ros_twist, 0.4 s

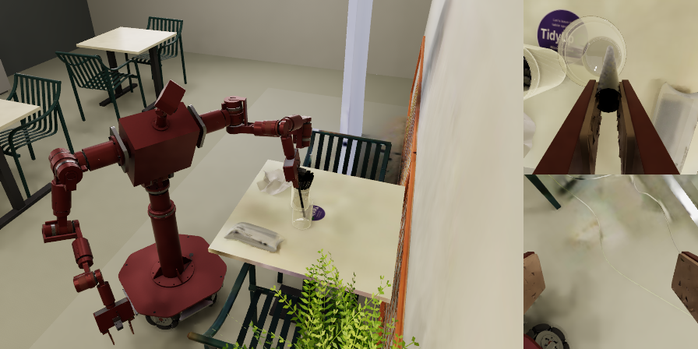R 473 -413 -217, 42 0 -91, -1 -100 -1, 74. L 552 434 249, 13 17 -98, 66 -75 -4, 8. Base. Head 44 49. Camera 1605 -519 1266, -67 49 -56, 59 81 0

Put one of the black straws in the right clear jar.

right_twist: {linear: {x: 0.000, y: 0.000, z: 0.000}, angular: {x: 0.00, y: 0.00, z: 0.00}}
right_gripper: {position: 0.074}
left_twist: {linear: {x: -0.010, y: 0.027, z: -0.130}, angular: {x: 0.02, y: 0.03, z: -0.01}}
left_gripper: {position: 0.003}
cmd_vel: {linear: {x: 0.000, y: 0.000}, angular: {z: 0.000}}
head: {pan: 0.00, tilt: 0.00}
